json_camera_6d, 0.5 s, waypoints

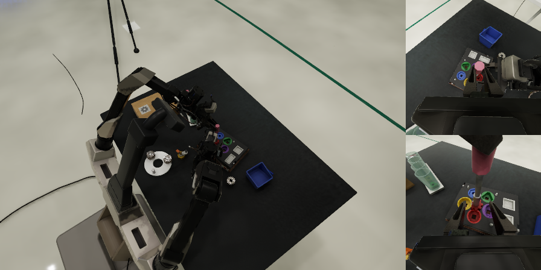R 63 32 1091, 37 -48 80, 92 33 -23, 55. L 63 -37 1011, 79 53 31, -32 79 -53, 18. Camera 1038, -1 -55 -84
{"right": {"position": [0.063, 0.032, 1.091], "rotation": [0.155, -0.813, -0.562, 0.916, 0.331, -0.226], "gripper": 0.055}, "left": {"position": [0.063, -0.037, 1.011], "rotation": [0.526, -0.320, -0.788, -0.316, 0.787, -0.530], "gripper": 0.018}}

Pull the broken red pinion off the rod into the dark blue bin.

{"right": {"position": [0.065, 0.031, 1.100], "rotation": [0.168, -0.809, -0.563, 0.902, 0.356, -0.244], "gripper": 0.044}, "left": {"position": [0.063, -0.038, 1.010], "rotation": [0.523, -0.321, -0.789, -0.316, 0.787, -0.529], "gripper": 0.000}}
